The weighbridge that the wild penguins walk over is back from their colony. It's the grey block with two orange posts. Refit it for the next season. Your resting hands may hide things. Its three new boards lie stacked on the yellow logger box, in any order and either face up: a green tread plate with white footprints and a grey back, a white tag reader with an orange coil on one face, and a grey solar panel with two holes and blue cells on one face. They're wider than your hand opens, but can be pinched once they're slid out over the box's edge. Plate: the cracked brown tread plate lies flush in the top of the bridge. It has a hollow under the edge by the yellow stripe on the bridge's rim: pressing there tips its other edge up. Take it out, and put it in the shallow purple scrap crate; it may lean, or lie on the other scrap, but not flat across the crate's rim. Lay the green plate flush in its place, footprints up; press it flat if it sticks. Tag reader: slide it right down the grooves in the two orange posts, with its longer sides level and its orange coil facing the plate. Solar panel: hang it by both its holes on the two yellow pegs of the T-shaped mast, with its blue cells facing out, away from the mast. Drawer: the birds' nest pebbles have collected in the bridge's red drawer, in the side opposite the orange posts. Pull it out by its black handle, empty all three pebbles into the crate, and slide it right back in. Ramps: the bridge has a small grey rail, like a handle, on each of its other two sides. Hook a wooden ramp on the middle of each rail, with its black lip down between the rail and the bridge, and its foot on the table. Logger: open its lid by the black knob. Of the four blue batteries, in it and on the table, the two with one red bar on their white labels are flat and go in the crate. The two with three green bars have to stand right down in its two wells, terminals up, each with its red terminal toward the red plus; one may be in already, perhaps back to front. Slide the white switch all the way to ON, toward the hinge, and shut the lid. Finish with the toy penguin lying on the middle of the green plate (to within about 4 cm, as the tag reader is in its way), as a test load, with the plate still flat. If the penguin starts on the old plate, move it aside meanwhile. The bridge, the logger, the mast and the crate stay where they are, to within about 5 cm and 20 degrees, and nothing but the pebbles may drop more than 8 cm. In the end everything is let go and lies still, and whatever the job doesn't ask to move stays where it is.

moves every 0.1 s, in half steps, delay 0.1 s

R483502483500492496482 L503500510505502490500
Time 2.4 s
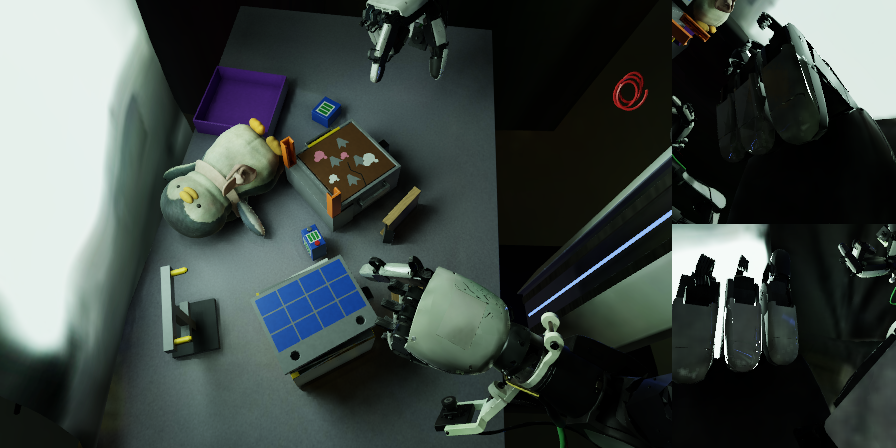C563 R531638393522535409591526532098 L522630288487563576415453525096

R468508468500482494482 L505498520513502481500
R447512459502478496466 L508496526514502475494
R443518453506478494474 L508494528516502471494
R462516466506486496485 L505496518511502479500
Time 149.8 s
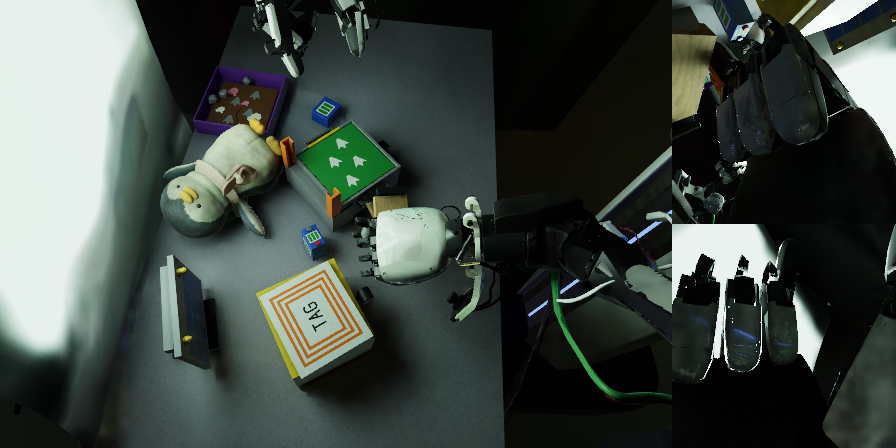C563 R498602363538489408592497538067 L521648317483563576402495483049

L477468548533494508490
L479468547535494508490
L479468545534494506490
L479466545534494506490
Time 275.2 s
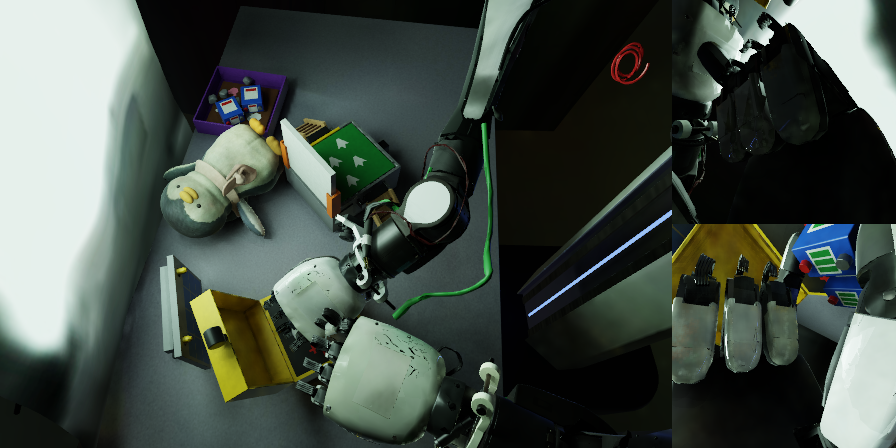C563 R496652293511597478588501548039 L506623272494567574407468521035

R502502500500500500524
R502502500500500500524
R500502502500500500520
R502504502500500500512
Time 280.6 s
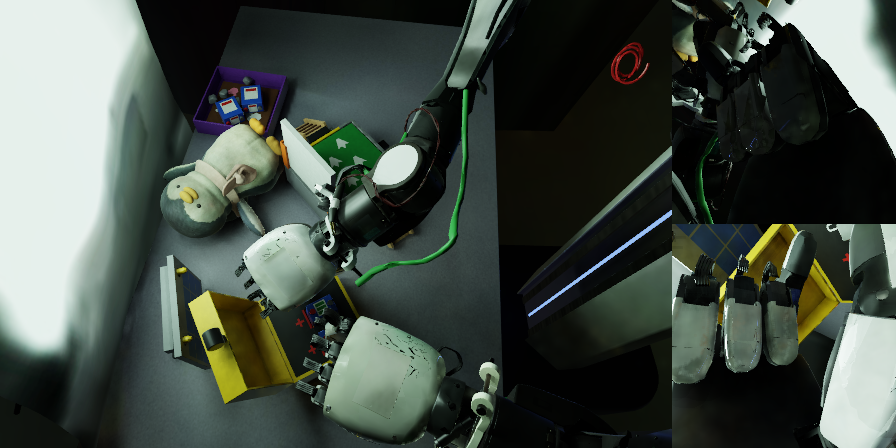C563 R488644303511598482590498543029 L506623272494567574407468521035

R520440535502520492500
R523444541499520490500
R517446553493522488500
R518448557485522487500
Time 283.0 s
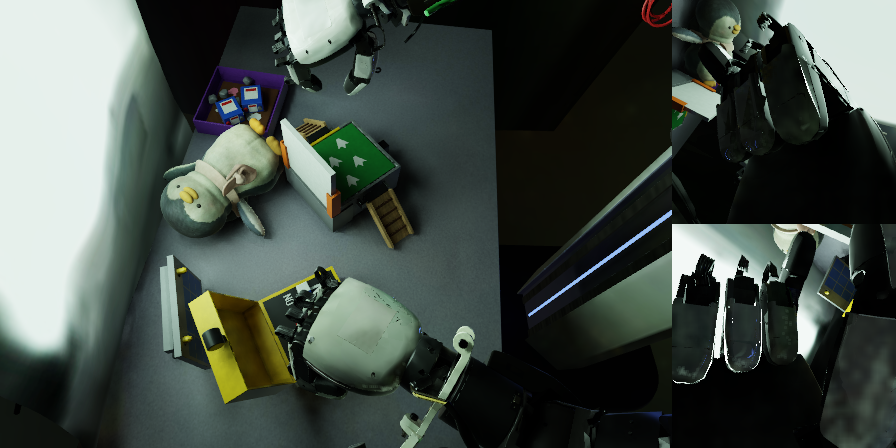C563 R500612362499593464600500496030 L496623273484586548421460547037

R507504556506508504505 L490502505488504507505
R510506566508508505500 L484500505483506509505
R513506573510508505500 L480500507483508511505
R507506556506508502500 L488502505490504507500
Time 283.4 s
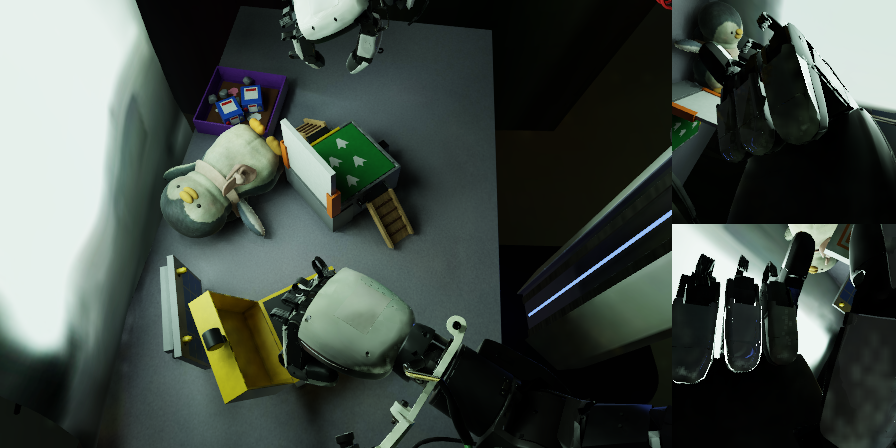C563 R501612374493595469599504491031 L494623274480590539426460554037

R507504556506508504500 L488502505488504507505
R510504566508508505500 L484498503483506511505
R515504573510508505500 L480498505481506511500
R509504556508508503500 L488500505488504507500
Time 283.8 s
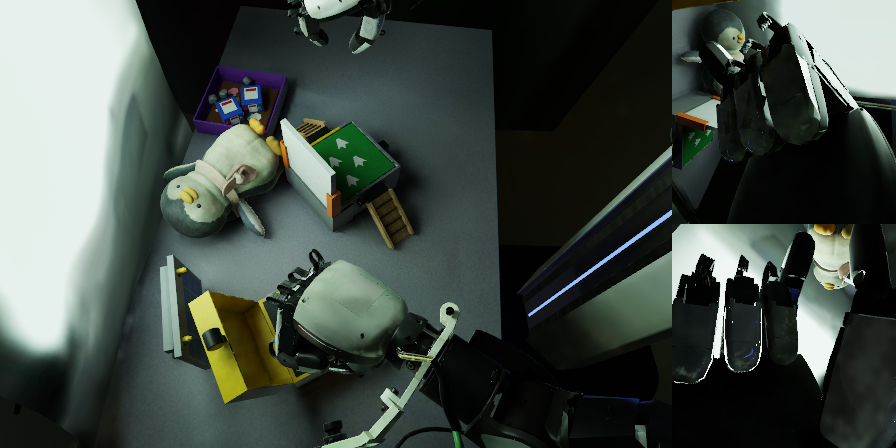C563 R502613385489596474599508486031 L491623274474592530431461561038

R509504554506508504505 L488500505488504507505
R512504563508510503505 L484498503483504511505
R515504573510510505505 L480496505481506511505
R511504553506508504505 L488500507488504505500
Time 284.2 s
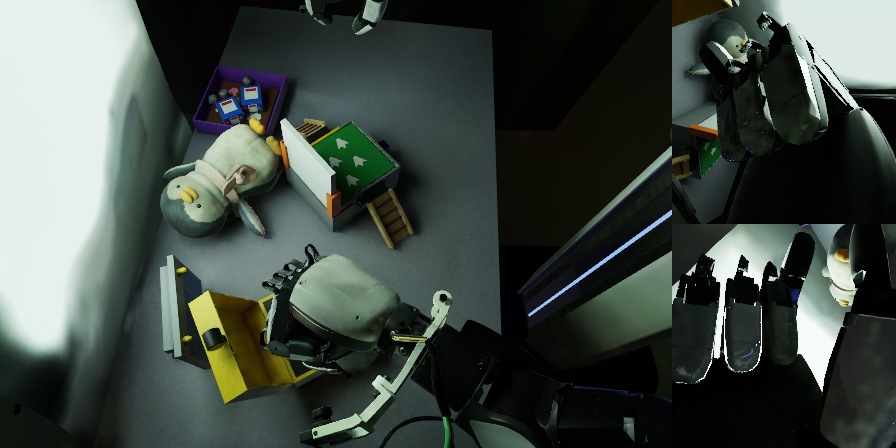C563 R504613396484597480597512481032 L487622275469593520435464567039

R511504553506508502505 L488500503488504507505
R512504563508510503505 L484498501483504511505
R514504571510510505505 L480496505481506511500
R511502553508508502505 L488498507488504507500
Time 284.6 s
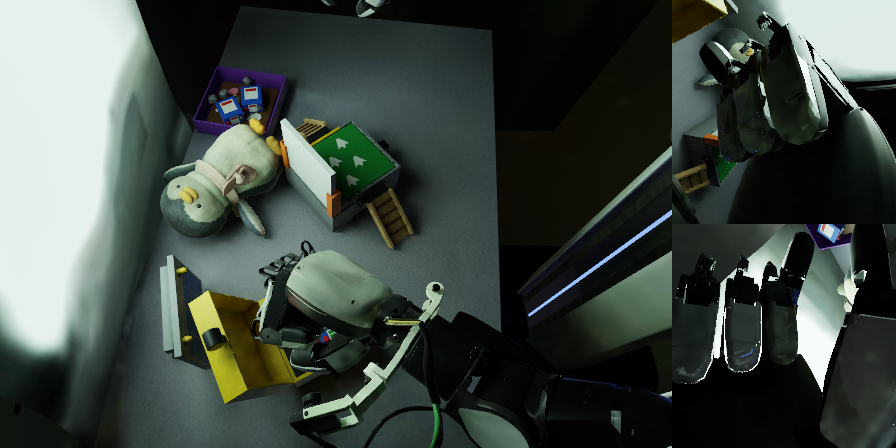C563 R506613408480597486596516476033 L484621275463592510440468573039

R511502553506508502505 L486498505486504507505
R512502561508510503505 L482496503483504509505
R517502573510512503505 L480494503481504511505
R513502553508510502500 L488498505488502507500
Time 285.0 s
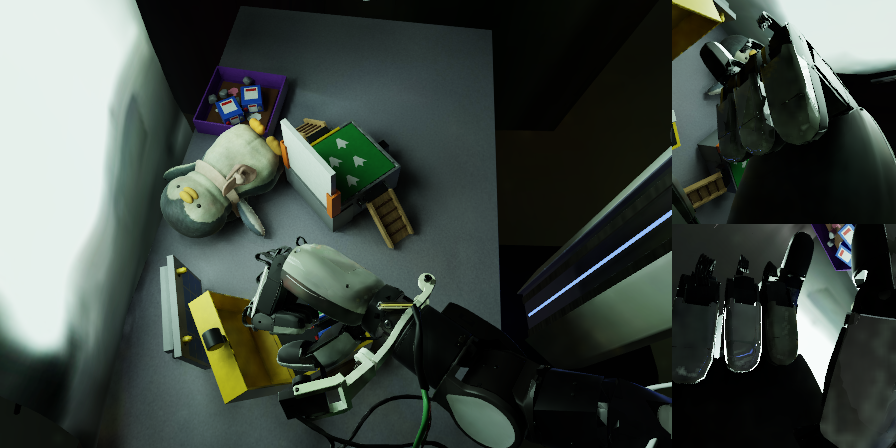C563 R507613419478597493594520471034 L481620275457590501444473578040

R513502551506508502500 L488500505488504507505
R514502559508508502500 L482496503483504509500
R517502573510510501500 L480494503479504511500
R513500553508510502500 L488496505488502507500
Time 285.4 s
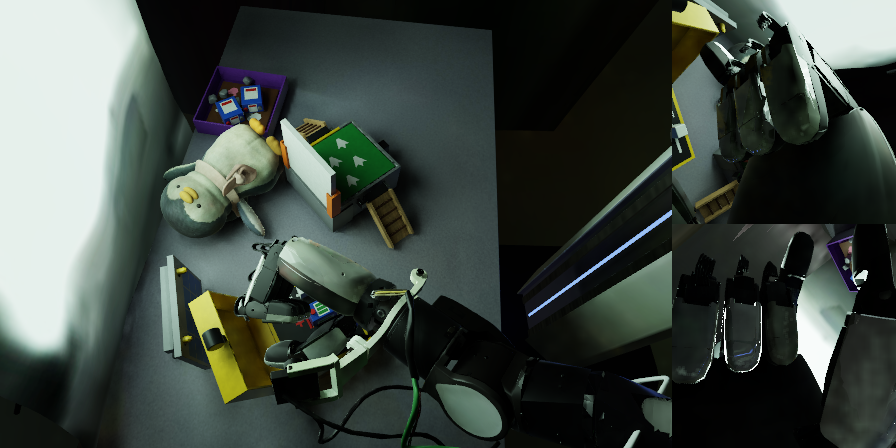C563 R510614430476597500592523467034 L478619275451587492447478582040

R513500553508510502500 L488498505488502505500
R516500565508510502500 L482496501483504509500
R517500575510510501500 L480494503479504511500
R514498557508510502500 L488498503486502507500
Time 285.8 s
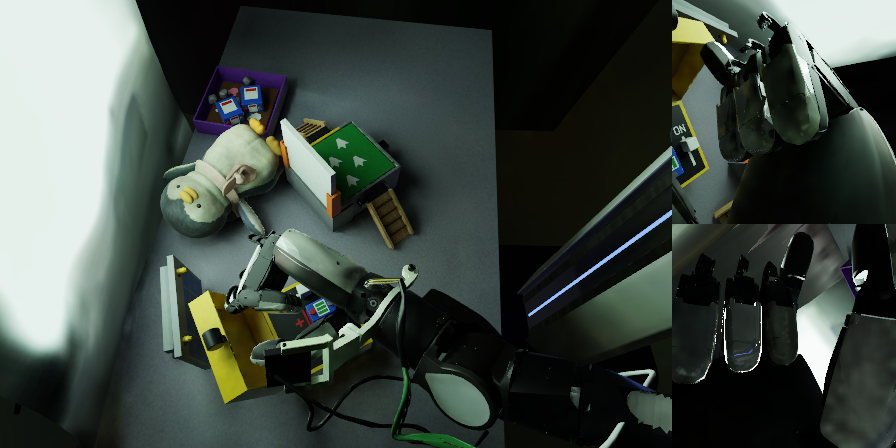C563 R512614441475597506589526463034 L475618276446582483450485585041

R515498555508510500500 L488498505488502505500
R513500555508508500500 L486496501484502507500
R513500553508508500500 L486494501484502507500
R513498553508508500500 L488496501486502505500
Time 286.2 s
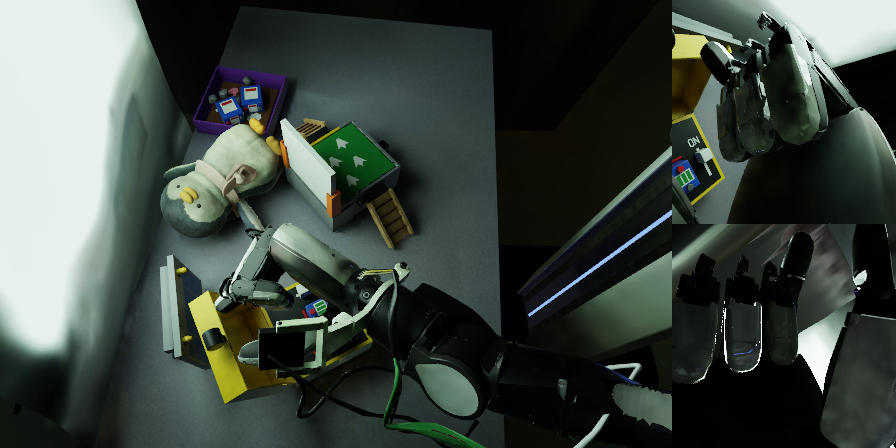C563 R515614451475596512587528459034 L473617276441577475452491587041

R508500532504506500500 L492498500492502504500
R508500526 L494498500494502502500
R505500524502504498500 L494498500494500502500
R508500526504504498500 L494498500492500502500
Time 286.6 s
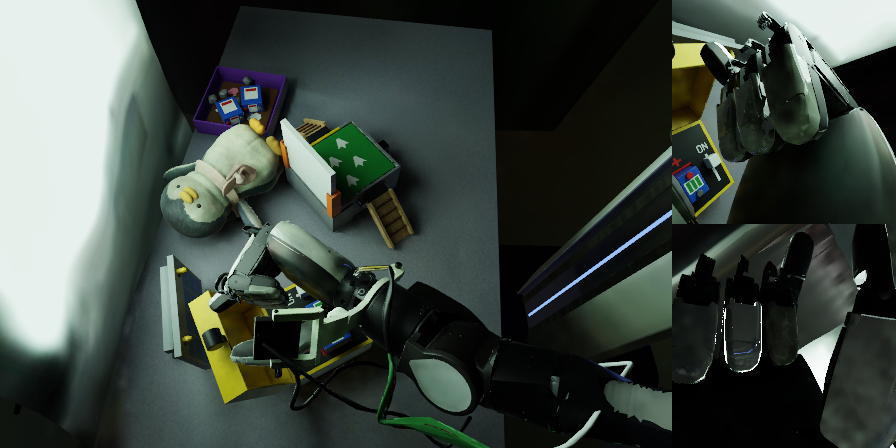C563 R516613457476596515586529457034 L471617276439574472453495588041

R505500522 L494500502496500502500
R507500518502502500500 L494500500496500502500
R505500518504504500500 L496500500496500502500
R505500518 L496498500494502502500
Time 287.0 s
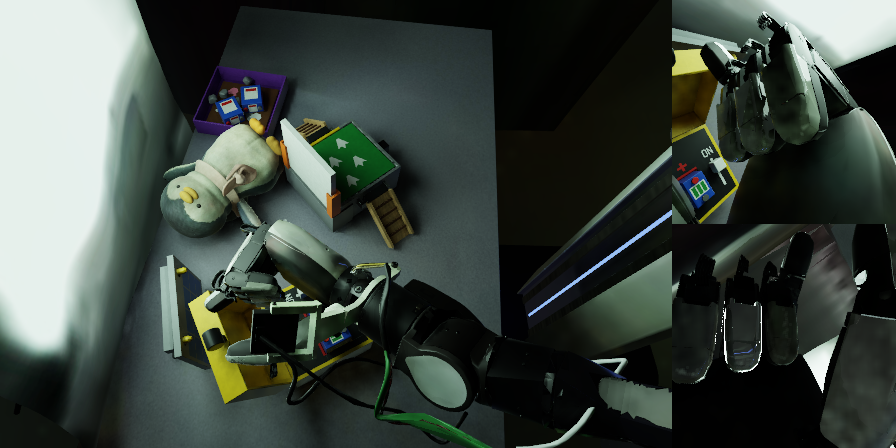C563 R517613461477596518585529456034 L470616276437571469453498589041

R503500516
R503500510
R502500506
hold
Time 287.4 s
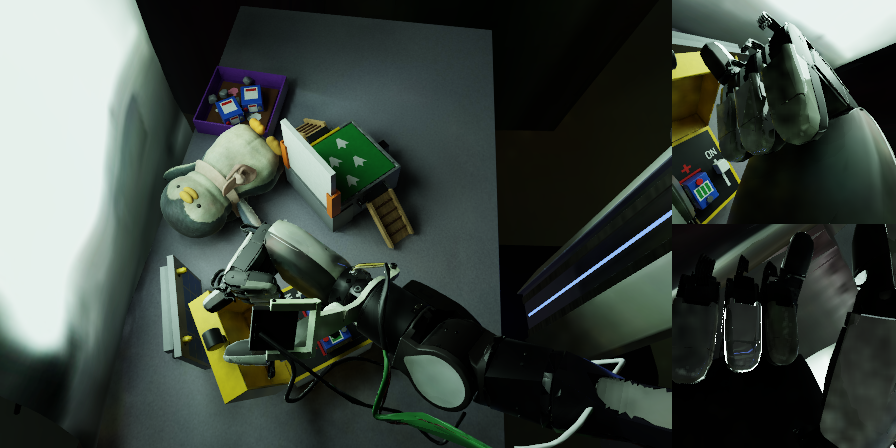C563 R518613463477595519585529455034 L470616276437570468454500589041

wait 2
L507510510508496496500
L515520517517492491500
L528532528527488484493
L534538536531488480493
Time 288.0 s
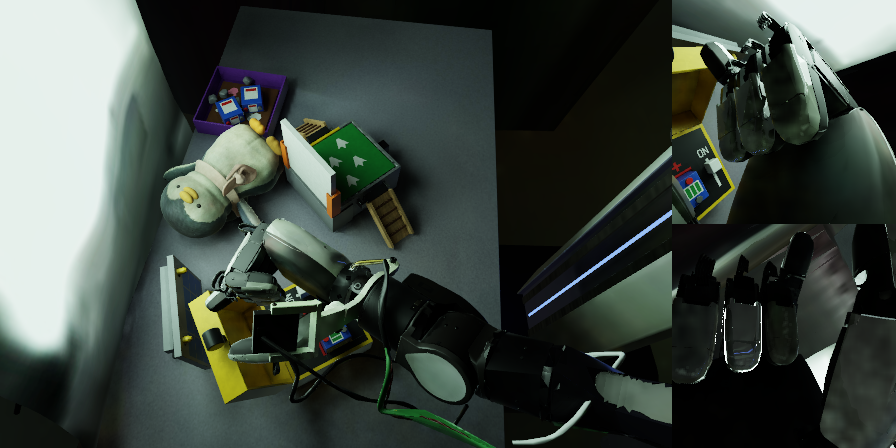C563 R518613464477595519585529455034 L471618277440575470450495586041

L535540542535486478490
L535538540533486480491
L537538542533484480488
L537538540533484482491
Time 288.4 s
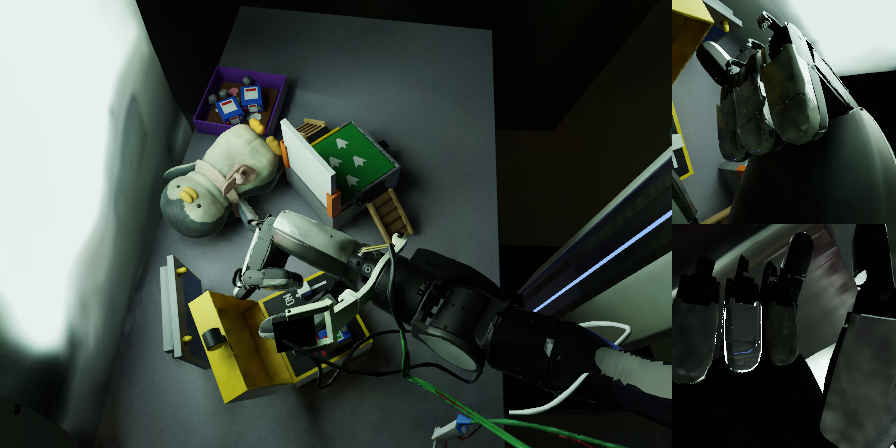C563 R518613464477595519585529455034 L477625283453587482440484579032

L537540542535482480488
L537540540531482480491
L537540542531480482488
L537540542529478482492
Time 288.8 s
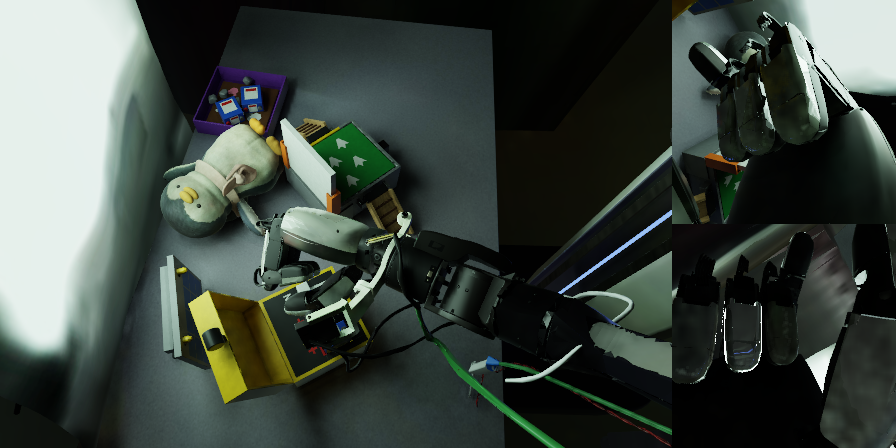C563 R518613464477595519585529455034 L483632290466594497428476566018

L537542542527476480492
L537544544527476480495
L537548542523474481493
L535550540519472481500
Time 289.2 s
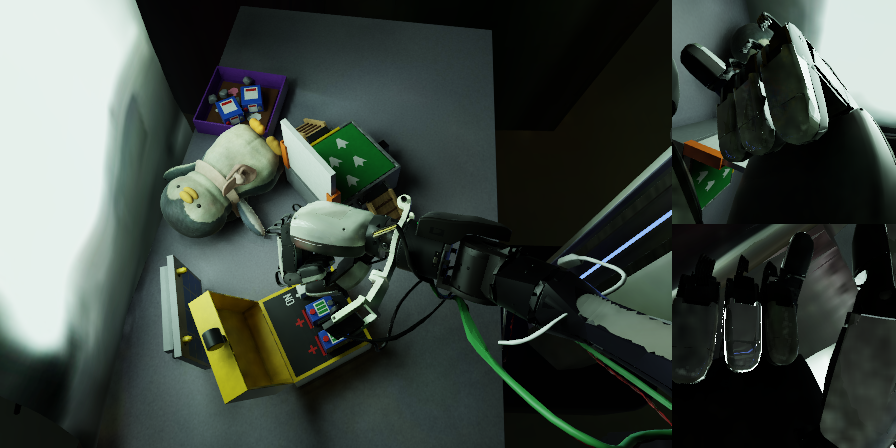C563 R518613464477595519585529455034 L490640297477597508416476548003

L530552532513474483500
L524548527507480488500
L515530517504490494500
L504528504
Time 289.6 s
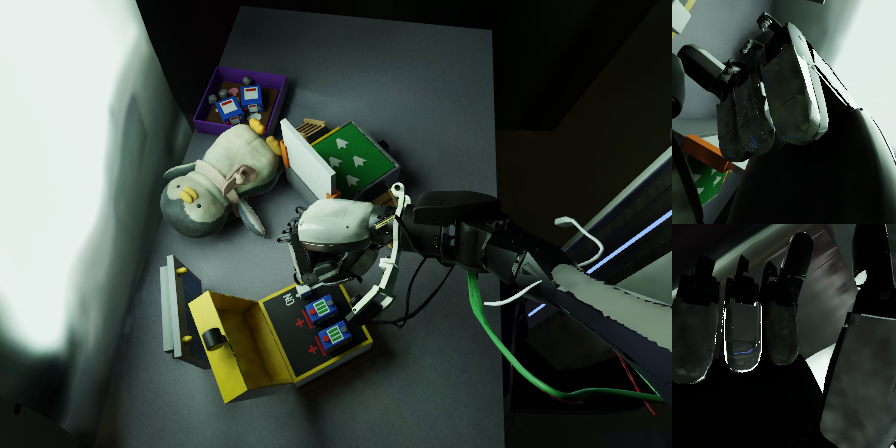C563 R518613464477595519585529455034 L494648303484598513407481533000

L498530496
L496530492
L498520498
L494512496
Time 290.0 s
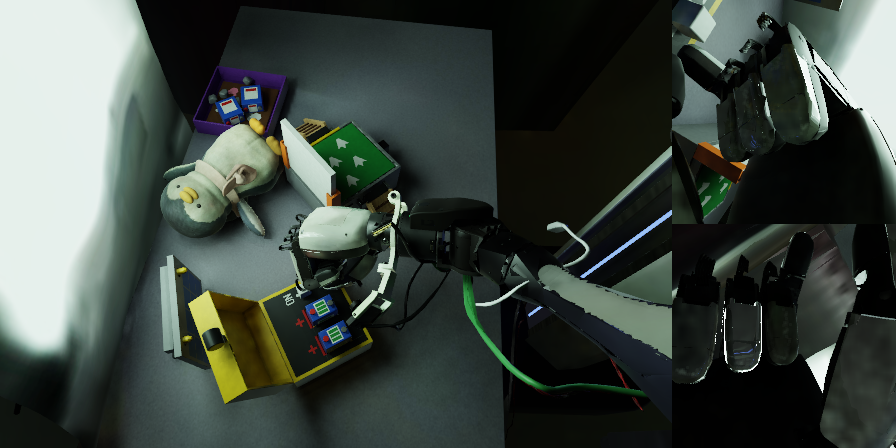C563 R518613464477595519585529455034 L494653302485598513407481531000

L490508493
L489506491
L490504493
L487502491
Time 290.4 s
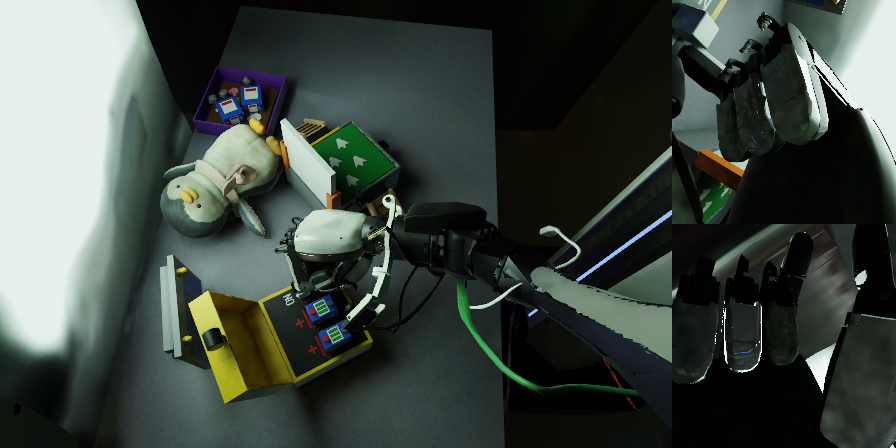C563 R518613464477595519585529455034 L493655302485598513407481532000

L487500489
L487500487
L491500487
L495500488
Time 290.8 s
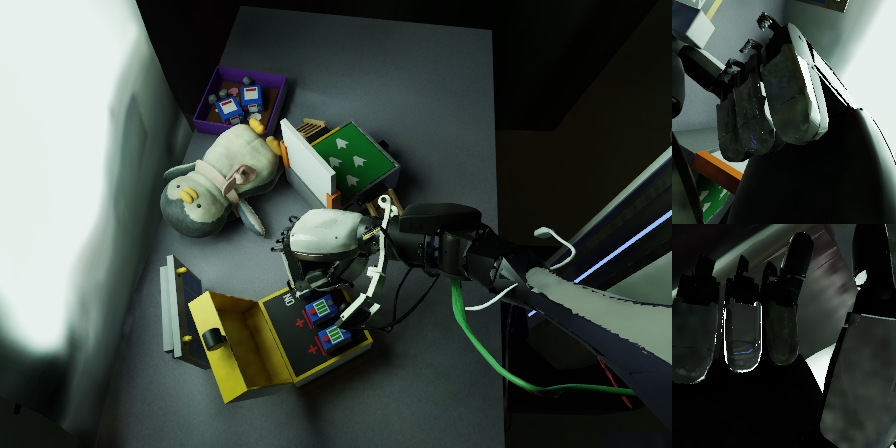C563 R518613464477595519585529455034 L491655303485598514407481533000

L497500488
L497500488
L497500488
L497500488
L497500488
L497500490
L497500490
L497500490
L497500490
L498500492
L498500492
L498500492
L498500492
L498500492
L498500492
L498500492
L498500492
L498500494
L498500494
L508486498
L518472503
L508446498498504504514
L494426498500514508508
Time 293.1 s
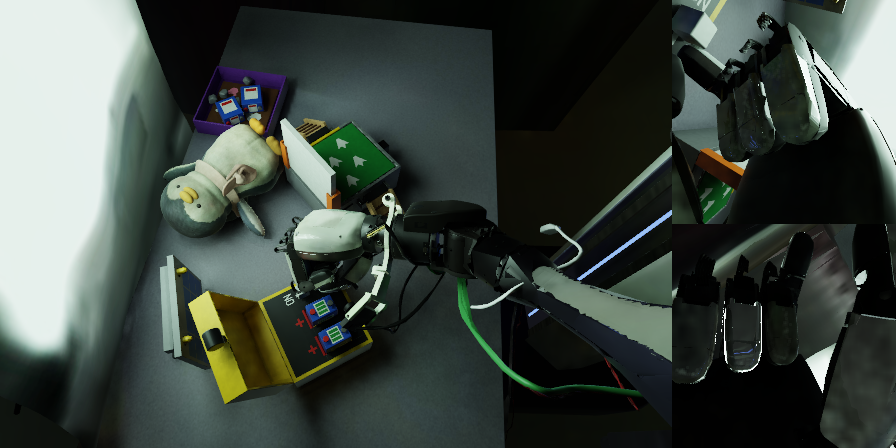C563 R518613464477595519585529455034 L493653301486598511407483533000

L480424495497526514511
L480438493491534517510
L480452493485536515516
L479458491479534515514
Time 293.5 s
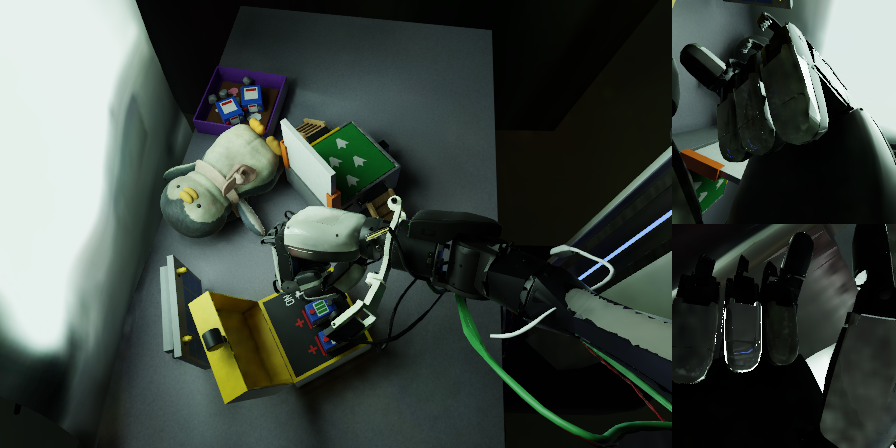C563 R518613464477595519585529455034 L487640295476597507415475546007

L479464489475532516518
L479466487475530516515
L479468487473528514518
L479466485471526514514
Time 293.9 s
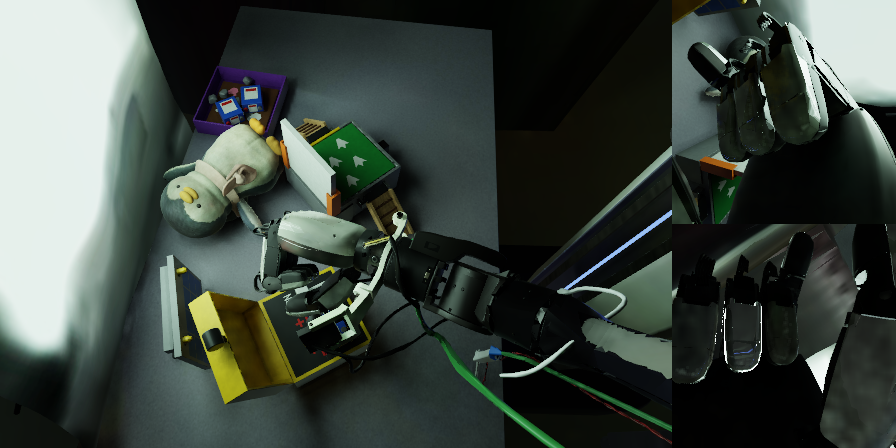C563 R518613464477595519585529455034 L482632288465594495428476565020

L479468487471524514517
L477466487471522516514
L477466487471522516516
L477468487469520516513
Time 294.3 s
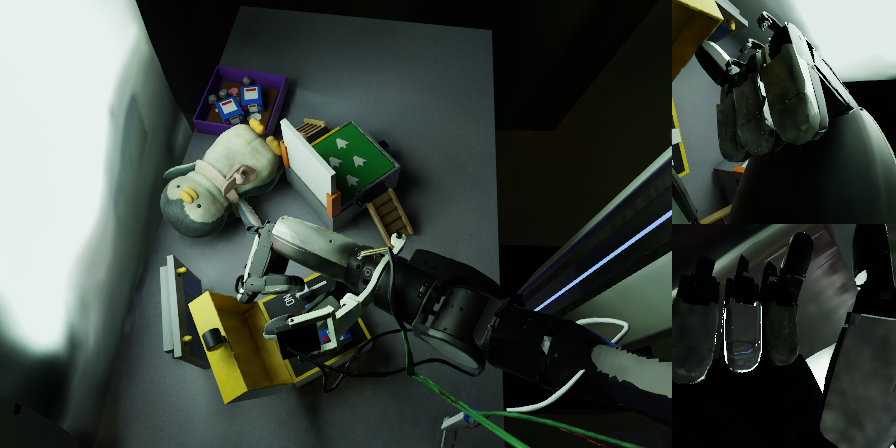C563 R518613464477595519585529455034 L476625282453586481440484578033

L477468487469518516510
L477468491471518514507
L480472495475516514506
L482476497477514511505
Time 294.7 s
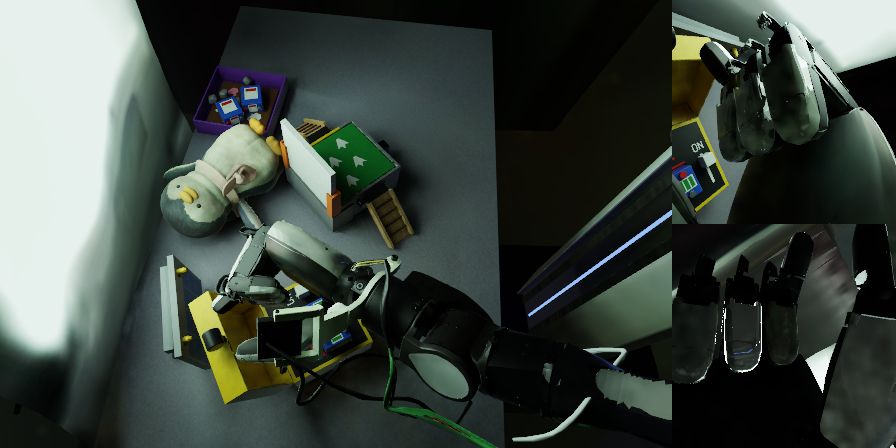C563 R518613464477595519585529455034 L471618276441575469449495586040

L493490508488510505505
L499498516496506502505
L505506522
L505506524
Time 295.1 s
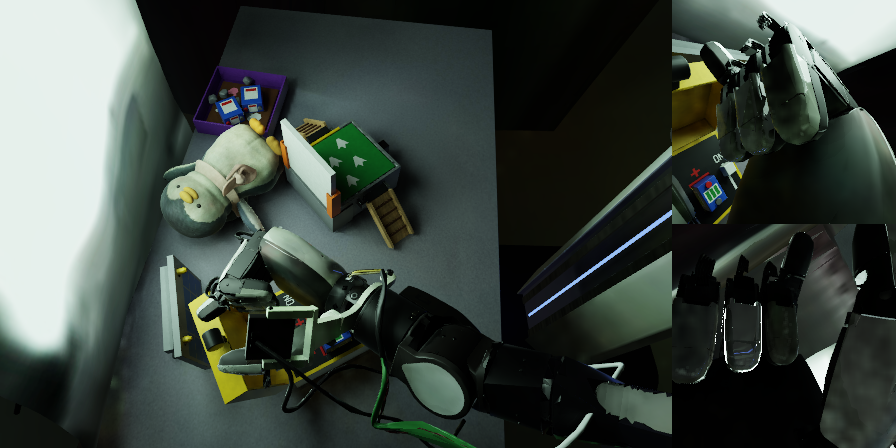C563 R518613464477595519585529455034 L469615273436568465453501588040

L505508524504502496500
L505508524
L505506520
L503504516
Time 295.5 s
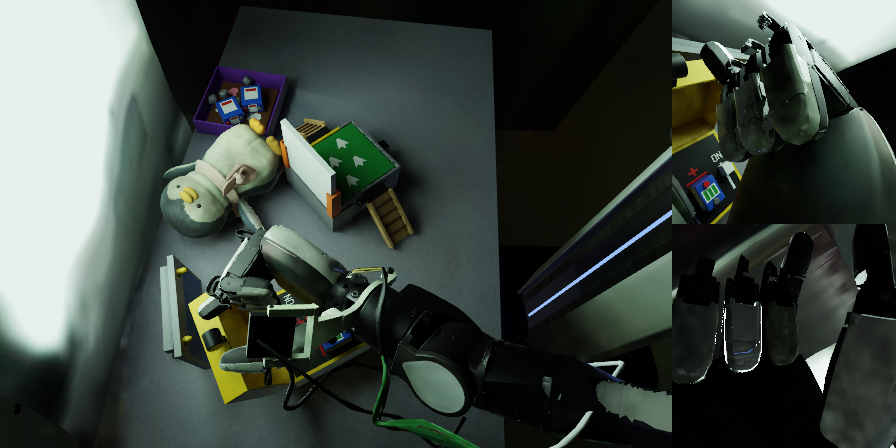C563 R518613464477595519585529455034 L469616274436569466453500588041

L501502510
L500500504
hold
hold
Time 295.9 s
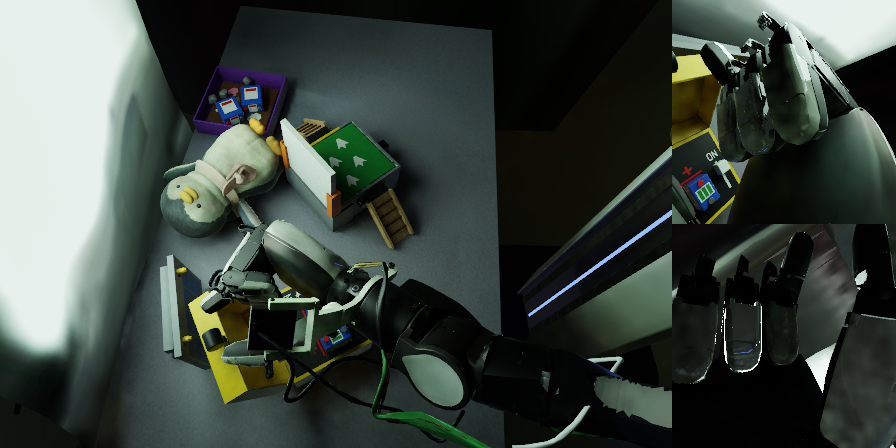C563 R518613464477595519585529455034 L469616275436570467453500588041

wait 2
L494512496
L488522493
L485526491
L490516495
L492512497
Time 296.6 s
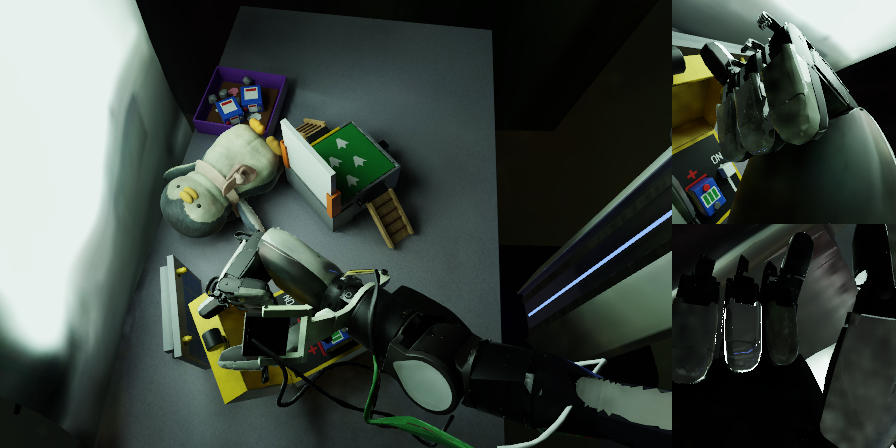C563 R518613464477595519585529455034 L467619275437570466454500589041

L492512497
L492514493
L492514493
L492514495
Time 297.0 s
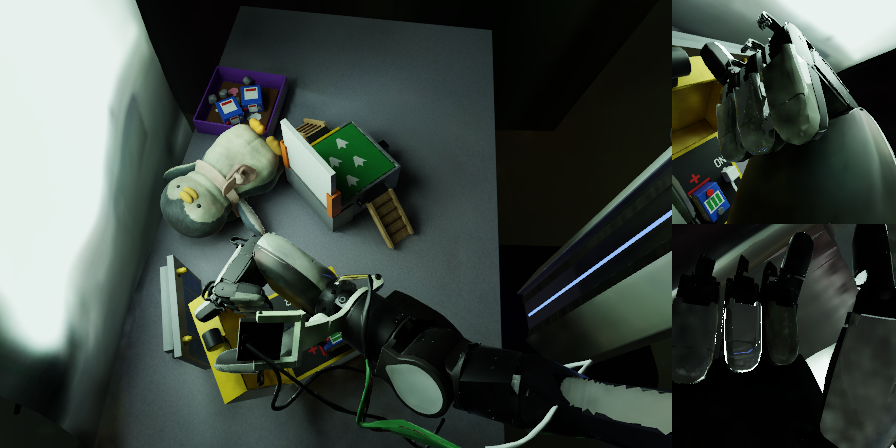C563 R518613464477595519585529455034 L466621274437570467454500589041

L494510496
L496508496
L496504496500500500460
L498502496500500500460
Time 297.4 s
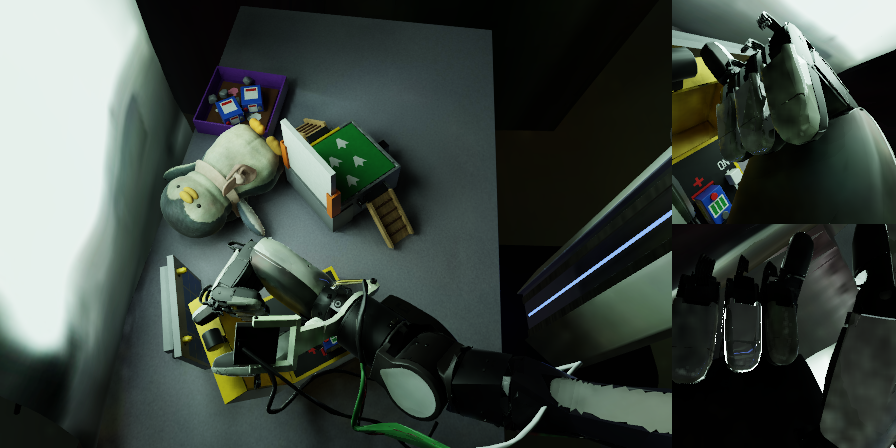C563 R518613464477595519585529455035 L465623274437570467454500589035

L498500498498500500473
L500500498498500500485
L500500498500500500485
L500502498500500500485
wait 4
L525492510500500496490
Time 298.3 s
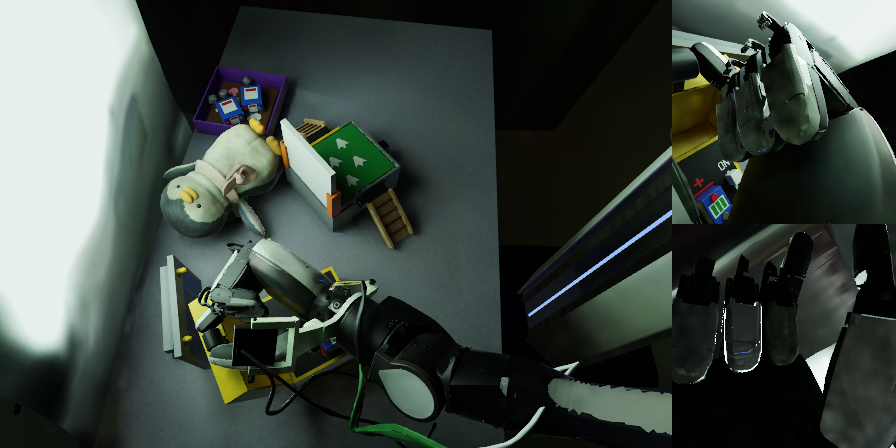C563 R518613464477595519585529455035 L465623274437570467454500589019

L552482525502500494490
L546486523504500494490
L550494523506500494490
L560494528504500494490
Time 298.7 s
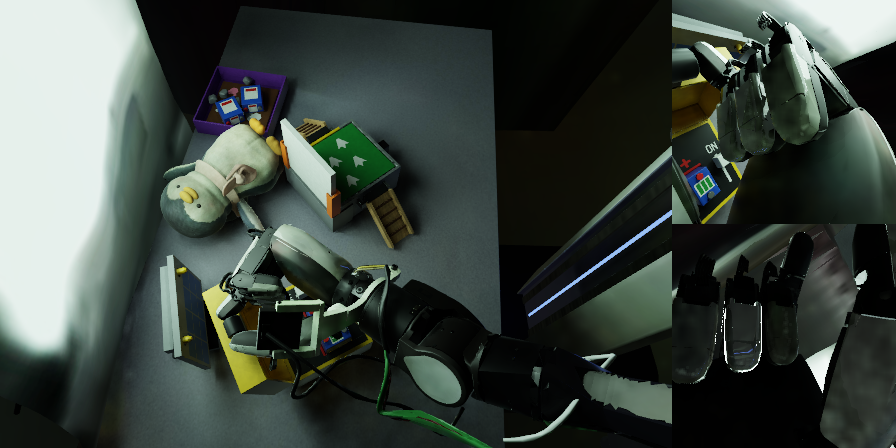C563 R518613464477595519585529455035 L472621277438572468454500589019

L562498530505500492490
L562506532505500490490
L566514534505500490490
L562516530505498492490
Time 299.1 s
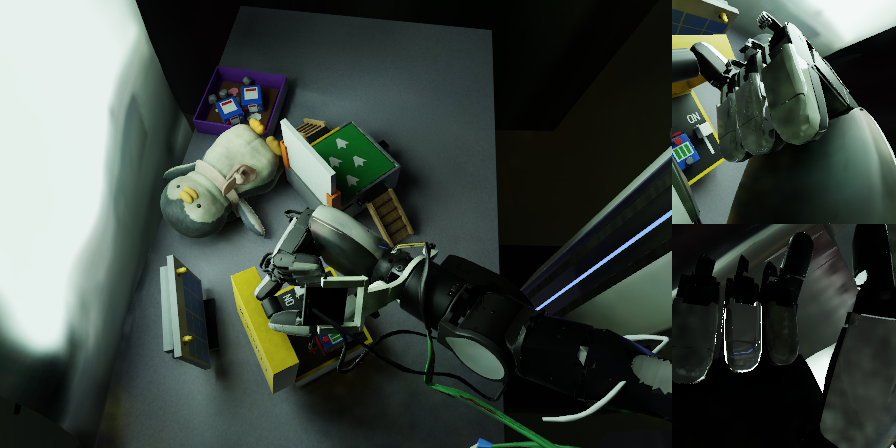C563 R518613464477595519585529455035 L483621283441574469454500589019

L560526530507498492490
L560534532507500490490
L556534529507500490490
L552542525505500490490
